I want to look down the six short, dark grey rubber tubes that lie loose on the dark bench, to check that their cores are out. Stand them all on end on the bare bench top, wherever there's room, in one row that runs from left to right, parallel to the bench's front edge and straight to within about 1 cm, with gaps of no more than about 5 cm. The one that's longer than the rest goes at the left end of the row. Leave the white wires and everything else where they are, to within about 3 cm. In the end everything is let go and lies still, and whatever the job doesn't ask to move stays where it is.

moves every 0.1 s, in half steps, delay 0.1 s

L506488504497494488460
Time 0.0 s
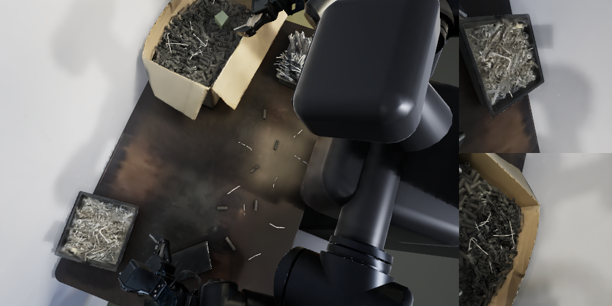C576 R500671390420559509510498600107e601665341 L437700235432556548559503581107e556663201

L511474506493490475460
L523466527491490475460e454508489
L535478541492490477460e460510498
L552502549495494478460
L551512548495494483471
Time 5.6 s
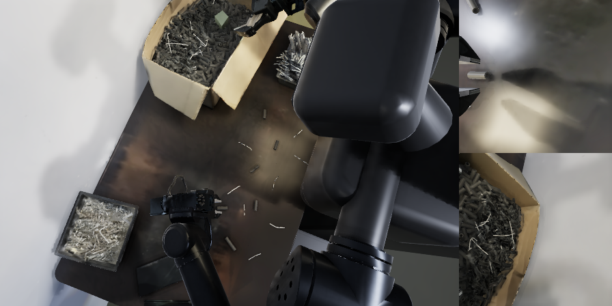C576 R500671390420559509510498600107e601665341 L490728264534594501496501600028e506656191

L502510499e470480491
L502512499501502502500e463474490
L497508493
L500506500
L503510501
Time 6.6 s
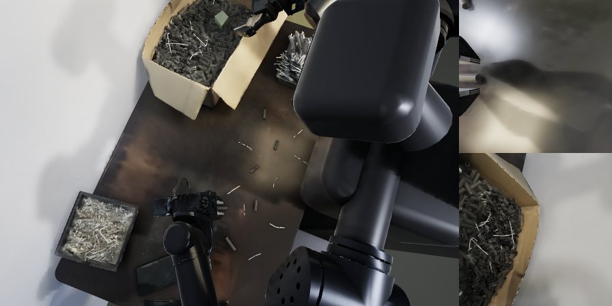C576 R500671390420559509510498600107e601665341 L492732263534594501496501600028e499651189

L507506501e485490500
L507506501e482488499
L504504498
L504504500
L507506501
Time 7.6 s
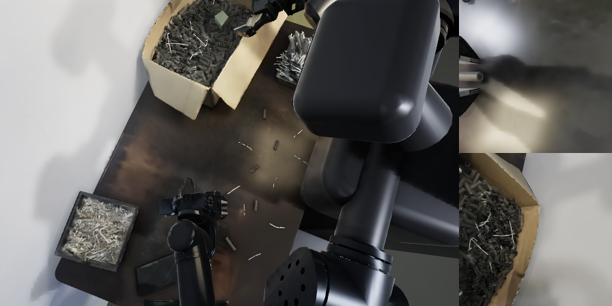C576 R500671390420559509510498600107e601665341 L494735264534594501496500600028e496648189

hold
hold
hold
L500500500500500500472
L500500500500500500472
L500500500500500500483
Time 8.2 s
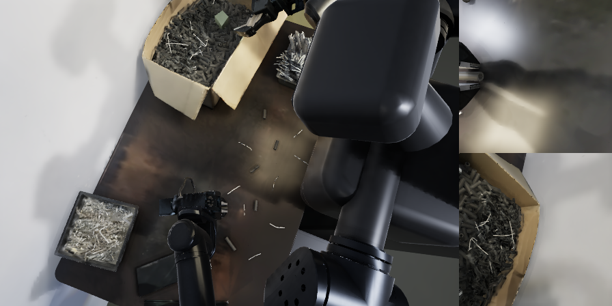C576 R500671390420559509510498600107e601665341 L494735264534594501496500600013e495648189

L500500500500500500492
L500500500500500500492
L500500500500500500492
L496474511503504516492
L494448520505506533492
L496446545509510535492
L492460562509510535492
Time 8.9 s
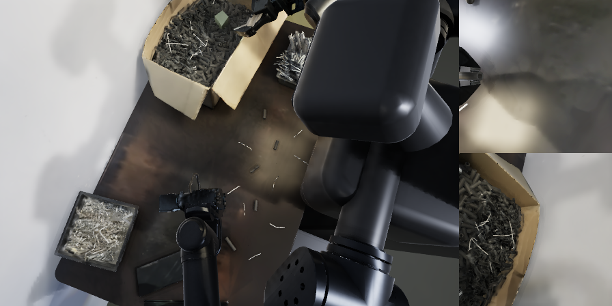C576 R500671390420559509510498600107e601665341 L492729267519598502499498600009e496647187

L497478549505506522492
L500492541506506519492
L486502539505506533492e498512520
L494502542507508536492e502514521
L496504537507512536492
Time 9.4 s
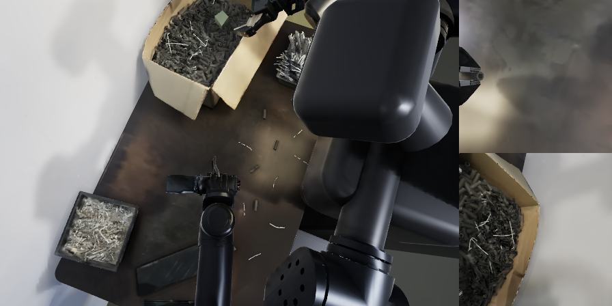C576 R500671390420559509510498600107e601665341 L489726276494600506505495600009e497650190

L497508528509510535492
L501510522508508534492
L504512514506508534492
L504512514504510535492
L506514508504510535492
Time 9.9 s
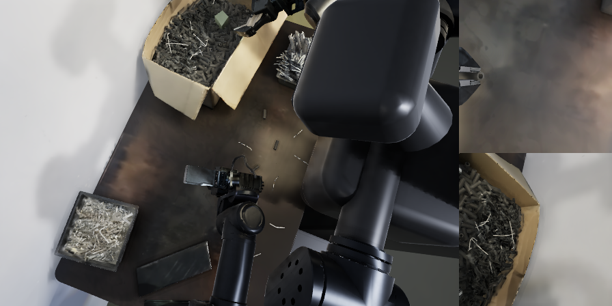C576 R500671390420559509510498600107e601665341 L485727283460591514515491598009e501654193

L504512509506508534492
L504512505506508534492e545520502
L502512506504508535492e547522503
L504514500504506535492
L502512504506508534492
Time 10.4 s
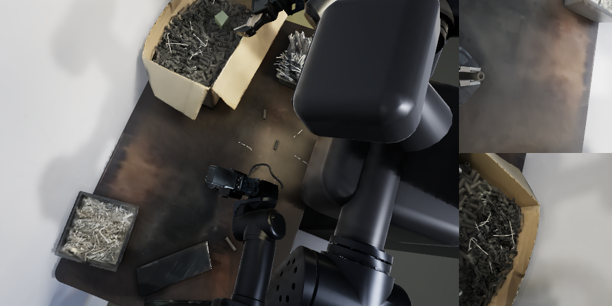C576 R500671390420559509510498600107e601665341 L483728286433571523526494596009e510659194

L503514501504508535492
L501512502505508537492
L503514501504508535492e544520522
L500514500504506535492e546522526
L500512496502502519492
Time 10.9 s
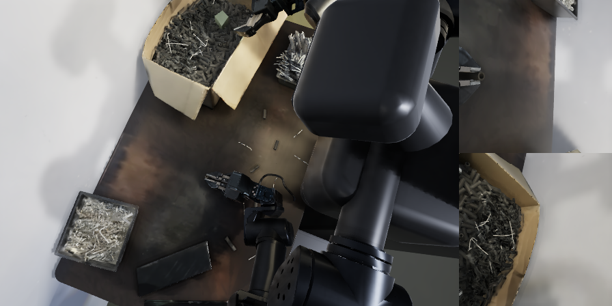C576 R500671390420559509510498600107e601665341 L482729287415542533535498593009e518663198

L501510497
hold
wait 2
L498504501
L498506501
L500506500
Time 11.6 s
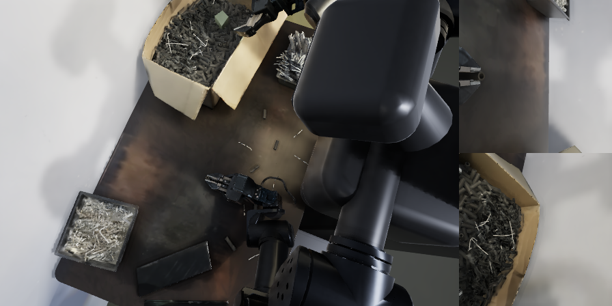C576 R500671390420559509510498600107e601665341 L482731287412534534537501593008e521665200

L500504500
L501504502
L501506502
L500506500
L500506500
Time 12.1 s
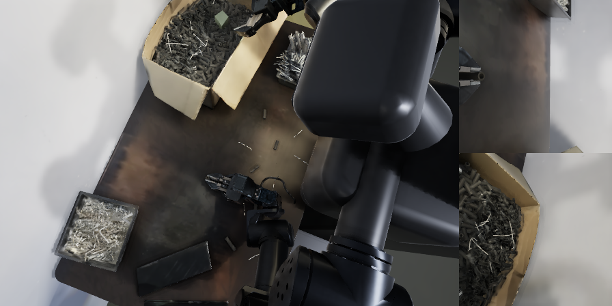C576 R500671390420559509510498600107e601665341 L482732287412534534537501593008e522666201

L500504500
L500504500
L502506499
L500500500
hold
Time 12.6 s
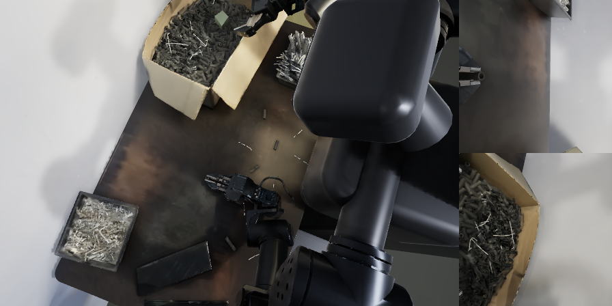C576 R500671390420559509510498600107e601665341 L482733287412534534536500593008e522666202

hold
hold
L499500498501500502519
L499500498501500502519
L500500500500500500516
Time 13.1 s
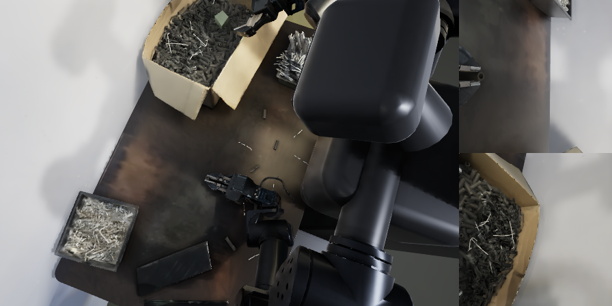C576 R500671390420559509510498600107e601665341 L482733287412534534536500593016e522666202

L501500502500500500505
hold
hold
hold
hold
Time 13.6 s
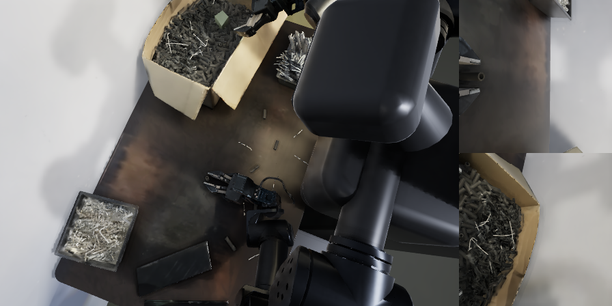C576 R500671390420559509510498600107e601665341 L482733287412534534536500593026e522665201

L510490498
L517482495
L523478488492504486500
L521478484482508473500
L521466473478510470500
L522460464479512472500
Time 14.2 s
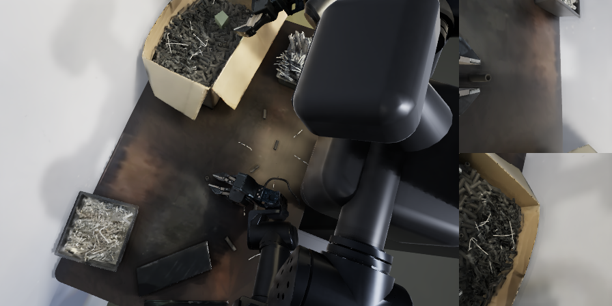C576 R500671390420559509510498600107e601665341 L487729284418548533539504592026e518661193

L522466449482510473500e478448429
L519470439483508475500e486446432
L514480448488506481500
L509484446485508480500
L511492434480510474500
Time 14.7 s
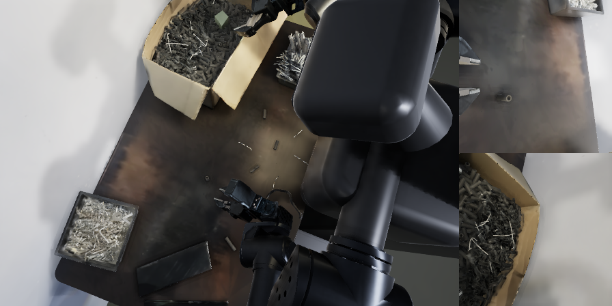C576 R500671390420559509510498600107e601665341 L493724271434570529548509587026e512650179

L499488457487506486500
L497492464487506484500
L508500453482508473500
L497496447480510474500
L495498452477510473500
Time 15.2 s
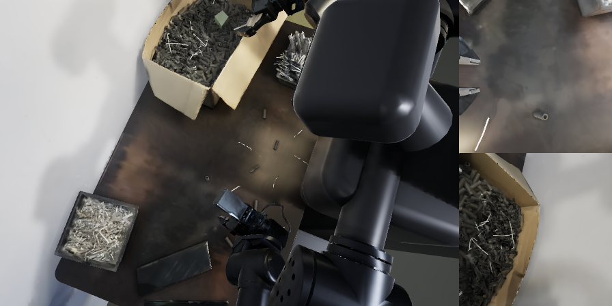C576 R500671390420559509510498600107e601665341 L496724258454587520557511582026e506639172

L493500459477510473500
L490500467478510475500e479486502
L491504469478510475500e481498511
L491506474480508474500
L490506478480508474500
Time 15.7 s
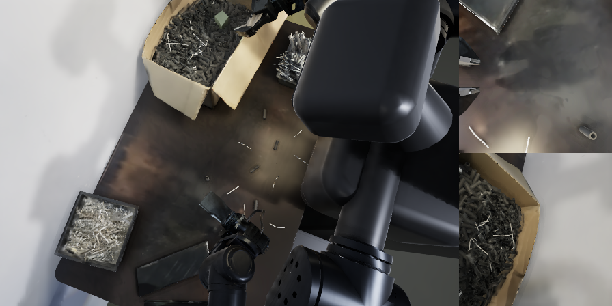C576 R500671390420559509510498600107e601665341 L498725248479598505566511574026e500634171

L490506482478508475500
L489504494487506486500
L491506495489506485500
L502508488483508477500
L493506494487506484500
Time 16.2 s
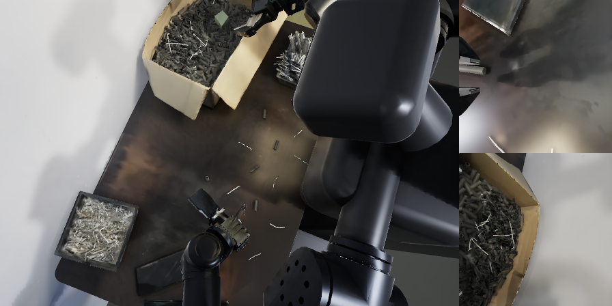C576 R500671390420559509510498600107e601665341 L499727243500599490573507568026e494637178

L494506496487504484500
L500508491482506478500
L496508495487506484500
L497508497486508482500
L503508492480508474500e454500564
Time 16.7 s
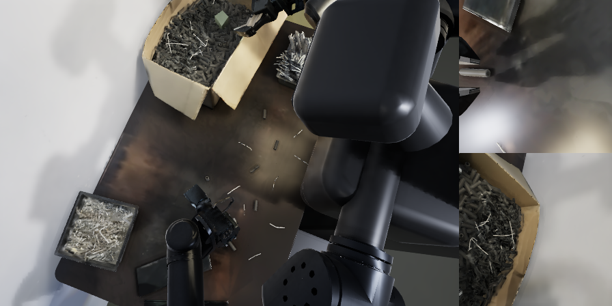C576 R500671390420559509510498600107e601665341 L499728240518595474578503562026e488641188

L497506499487506484500e462494547
L486502497495504498500
L496500500
hold
hold
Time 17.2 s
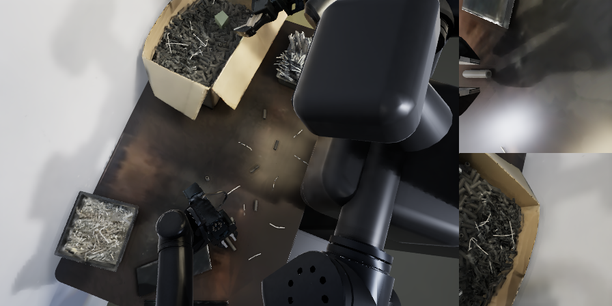C576 R500671390420559509510498600107e601665341 L499730240525591466580500560026e483642195

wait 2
L503506497
L503512492
L503510492
L501508493e488488503
L501510493e485486505
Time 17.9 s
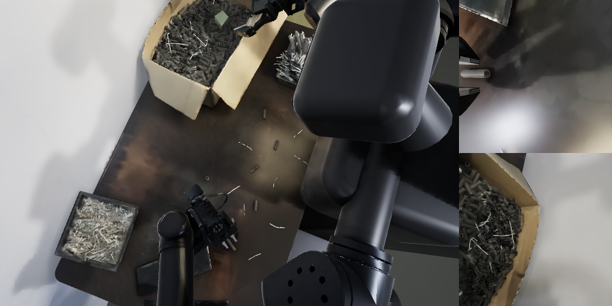C576 R500671390420559509510498600107e601665341 L500731239526591467580499560026e483642195

L495510489
L499510492
L500512491
L502508495
L503506497500502500473
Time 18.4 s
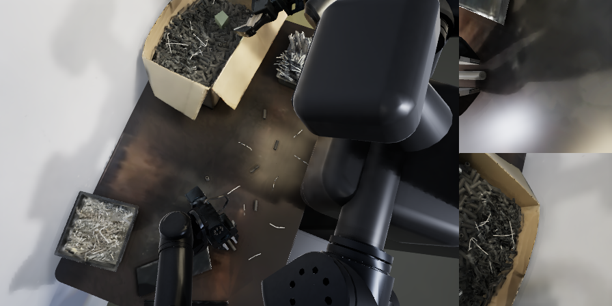C576 R500671390420559509510498600107e601665341 L500733238525591467580499560026e482640196

L501504497500502500473
L502502499500500500483e491492504
L502502499500500500492e491492504
L499502498500500500492
L500502500500500500492
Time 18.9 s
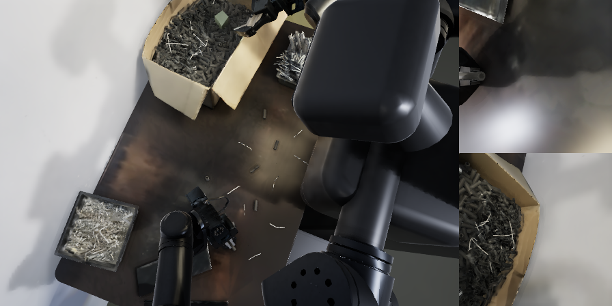C576 R500671390420559509510498600107e601665341 L500734237525591467581499559008e481640196

L502502499
L499488503507496512492
L497476508517492525492
L492464521524490529492
L489460535523488527492
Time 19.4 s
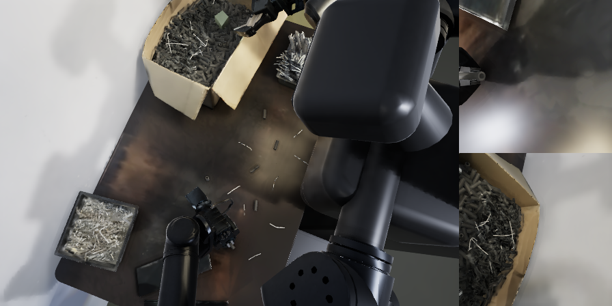C576 R500671390420559509510498600107e601665341 L499732238518595472579503561008e483637191

L482464554522490525492
L478472560520492526492
L484482544514494518492
L484488544514492518492
L473490553520490526492
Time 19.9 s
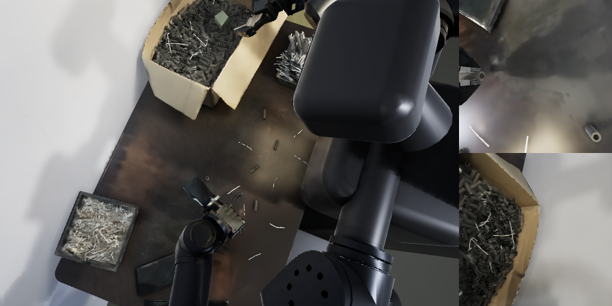C576 R500671390420559509510498600107e601665341 L495725250498600491573508568008e486635184

L478492560523490527492
L484496555522490525492
L486500548523490527492
L488502542523490527492
L494506535522490525492
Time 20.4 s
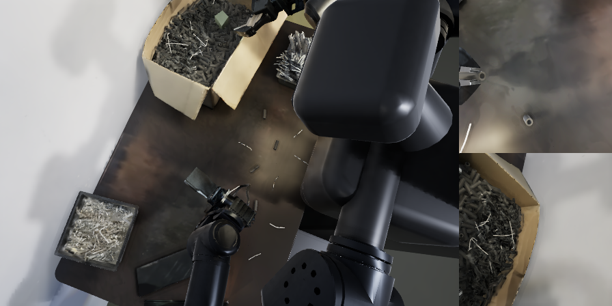C576 R500671390420559509510498600107e601665341 L486723265469595510562512578008e490639183

L494510531521490524492
L496512526521490524492
L496512521520490526492
L500514515520490526492
L499516513519490524492
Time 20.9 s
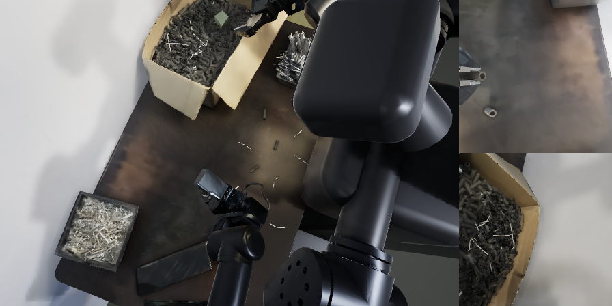C576 R500671390420559509510498600107e601665341 L482724273447582523553511584008e496644183

L504514505510494513492
L503514503512494512492e535522500
L494508507518492521492e540526502
L502514499511492515492
L501512502511494515492
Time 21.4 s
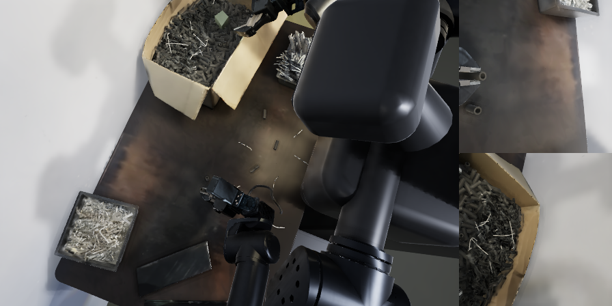C576 R500671390420559509510498600107e601665341 L480726276431566530545506589008e504650184

L495508504516492521492
L502512499511494515492
L504514498513492516492
L496508500519490524492
L501514497511494515492
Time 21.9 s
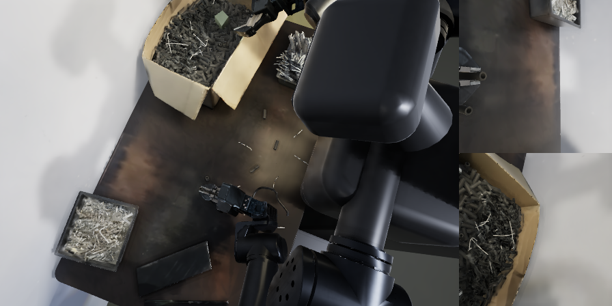C576 R500671390420559509510498600107e601665341 L479727277418546533538500593008e511656188

L502510495
hold
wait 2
L500500500
L500504500
L500506500
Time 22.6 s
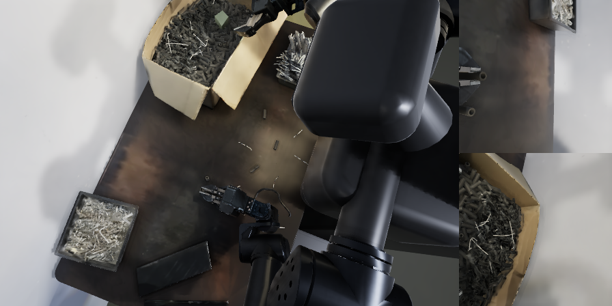C576 R500671390420559509510498600107e601665341 L479728277416542533536499593008e514659190

L500506500
L500506500
L500506500
L500506500
L500506500
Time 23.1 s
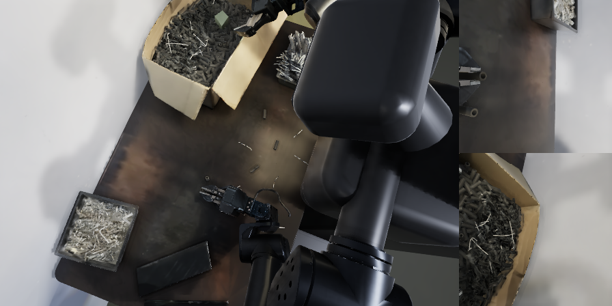C576 R500671390420559509510498600107e601665341 L479730277416542533536499593008e515659191

L502506499
L500500500
hold
L499498498
hold
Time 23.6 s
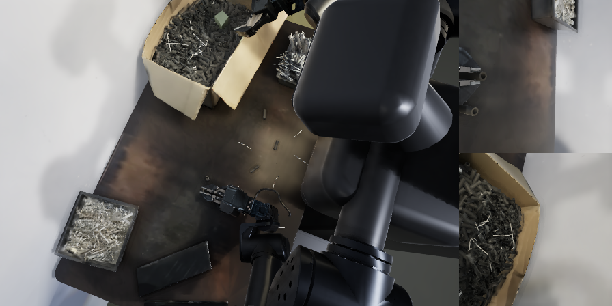C576 R500671390420559509510498600107e601665341 L479730277416542533536499593008e515659191

hold
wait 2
L499502498500500500519
L500500500500500500519
L500500500500500500516
L500500500500500500505
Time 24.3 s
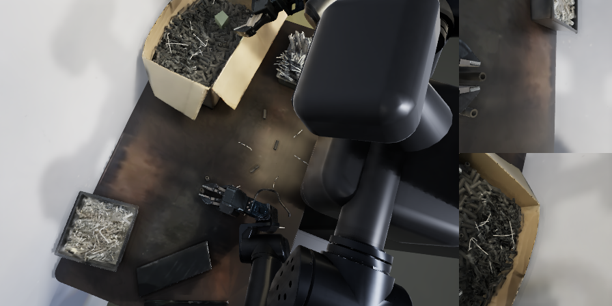C576 R500671390420559509510498600107e601665341 L479730277416542533536499593023e515659191

hold
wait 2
L509492496
L518482492
L519486494494500485500
L514492496486500469500
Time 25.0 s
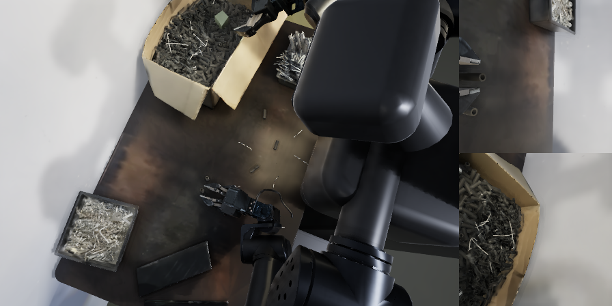C576 R500671390420559509510498600107e601665341 L481728275416544532536500593026e514658189

L505484502488500466500
L502480504490498467500
L505480502488496466500e482480484
L508478503488496466500e484484487
L511474504489494465500
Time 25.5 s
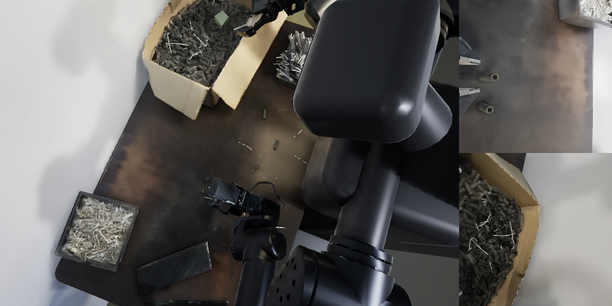C576 R500671390420559509510498600107e601665341 L485727274436573523534501594026e508652185

L513474505489494465500
L516470513492494466500
L524470516492494466500
L531476526492492466500e497518528
L532482534493490468500e501526539
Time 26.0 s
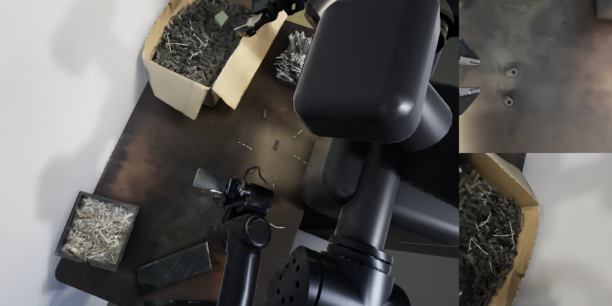C576 R500671390420559509510498600107e601665341 L492722275463592510529501596026e503651187

L535492535494486466500
L533498531494486466500
L529502531495482467500
L528504529495480467500
L527508527495480469500
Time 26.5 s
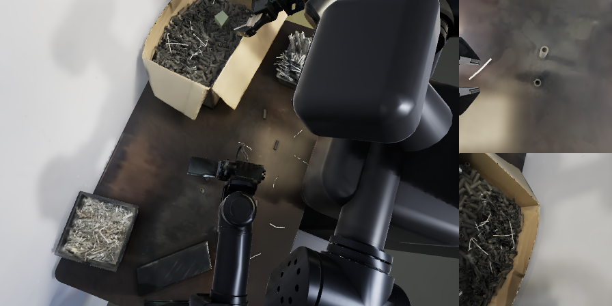C576 R500671390420559509510498600107e601665341 L502721282494600501516500599026e503657196

L525510526498478470500
L526512524498476470500
L525514522501472471500
L524514520502470475500e496500506
L524514516502468475500e492496501
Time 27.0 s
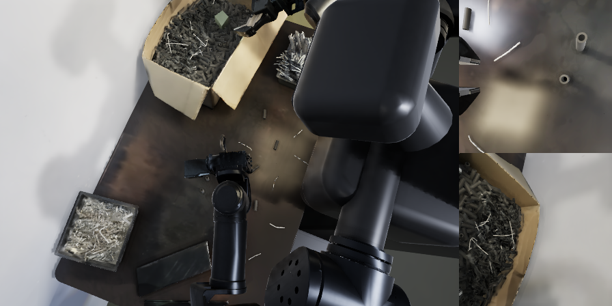C576 R500671390420559509510498600107e601665341 L509724288521598502494499600026e504660202

L517514510503468481500
L517514510504466483500
L521514508504464485500
L517512508503466488500e519502488
L516506506503478492500e503498492
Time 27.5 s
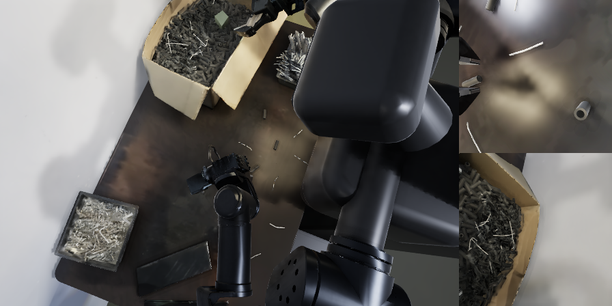C576 R500671390420559509510498600107e601665341 L514727291534593514464499593026e507661200

L510504502503480497500
L509504505503474497500
L512506503502476495500
L513506505500472496500
L512506508501466497500
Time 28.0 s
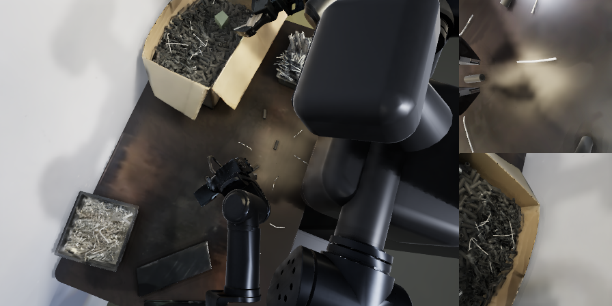C576 R500671390420559509510498600107e601665341 L516729292534591523444500583026e511661198

L514504507504476498500
L510500502501492497500
Le496498500
L499498503
hold
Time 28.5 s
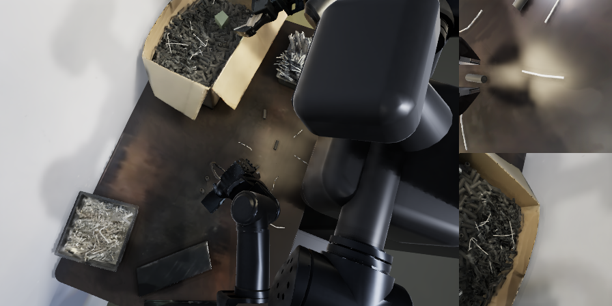C576 R500671390420559509510498600107e601665341 L518730293532591528434500575026e516662197

hold
hold
L502506506501504502500
L504512509501508502500
L503510507
L503510507500504500500
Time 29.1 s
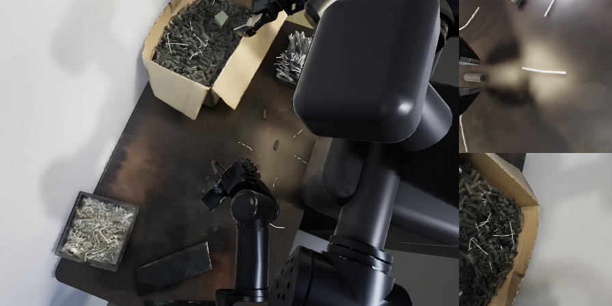C576 R500671390420559509510498600107e601665341 L518731294532591527436499577026e515663198

L506510508499504498500
L506510508499504498500
L505510507
L507512506
L506508504
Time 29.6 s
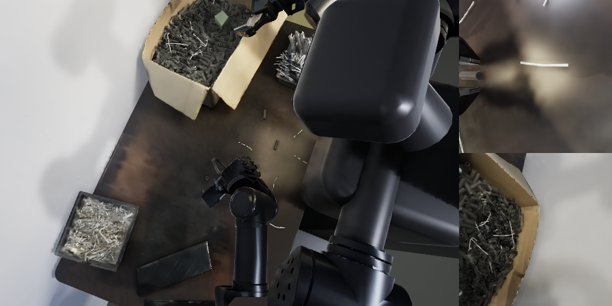C576 R500671390420559509510498600107e601665341 L519733295533591526438500579026e514663200

L503504503502502499473
L503504503502502499473
L502504499500500500484
L499502498498500501492
L500502500498500501492
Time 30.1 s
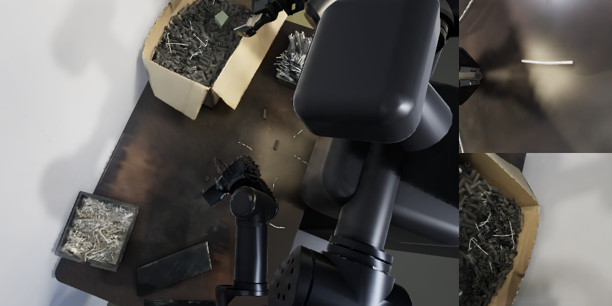C576 R500671390420559509510498600107e601665341 L520734296533591527439499579008e515663200

L500502500498500501492
hold
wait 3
L488480498497506514492
L479456496495514528492
L461450500498518529492
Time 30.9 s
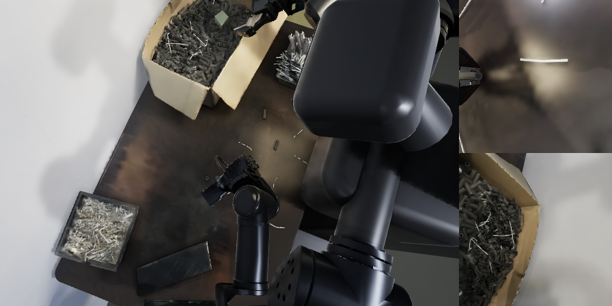C576 R500671390420559509510498600107e601665341 L518732295527593523441497581008e513663200

L444462501497516528492
L446478497497510523492
L452488501498512525492
L447496499496516530492
L447500499495518533492
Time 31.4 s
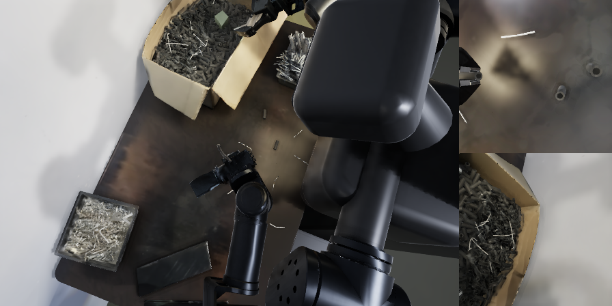C576 R500671390420559509510498600107e601665341 L505725295506598519454486588008e506661201

L455504498493516534492e468490512
L468508496493516534492e473492514
L471508499493518534492
L478510501494518531492
L484508503495518533492
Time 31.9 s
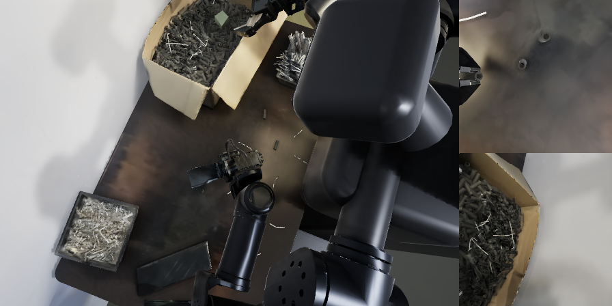C576 R500671390420559509510498600107e601665341 L495726294480597515471479594008e501659204

L487508501493518534492
L492508501492518532492
L490508502495518533492
L492508501495518533492
L494510501494516531492
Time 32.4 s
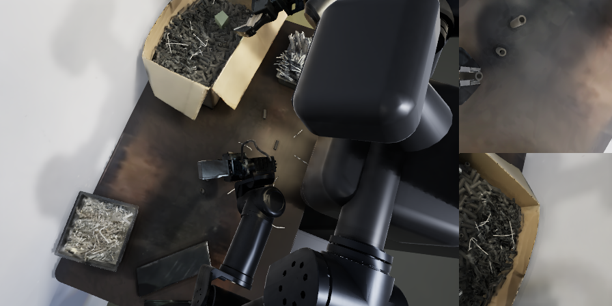C576 R500671390420559509510498600107e601665341 L490727295451586517495478598008e501661207

L494508501494516531492e525512502
L496508502493518534492e529514501
L499510498494516531492
L498510501494516531492
L498510501495516533492
